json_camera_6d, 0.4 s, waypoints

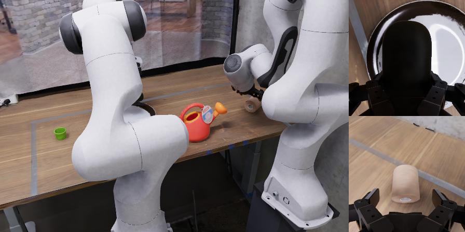R 346 -90 1401, 42 31 86, 80 33 -50, 85. L -222 -79 1392, -1 85 53, 18 53 -83, 65. Camera 760, 1 -85 -53
{"right": {"position": [0.346, -0.090, 1.401], "rotation": [0.433, -0.895, 0.109, 0.800, 0.326, -0.505], "gripper": 0.085}, "left": {"position": [-0.222, -0.079, 1.392], "rotation": [0.983, -0.094, 0.159, 0.185, 0.525, -0.831], "gripper": 0.065}}

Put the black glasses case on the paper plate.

{"right": {"position": [0.346, -0.090, 1.401], "rotation": [0.433, -0.895, 0.108, 0.800, 0.325, -0.505], "gripper": 0.085}, "left": {"position": [-0.220, -0.075, 1.390], "rotation": [0.983, -0.093, 0.159, 0.185, 0.521, -0.834], "gripper": 0.025}}
